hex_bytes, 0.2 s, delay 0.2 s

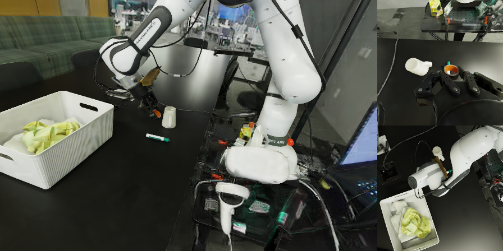R -87 432 759, 60 80 1, -12 10 -99, 48. Camera 575, 8 53 85, 99 -14 0

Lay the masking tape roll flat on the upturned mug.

8786CD83680D95C7B6E8B
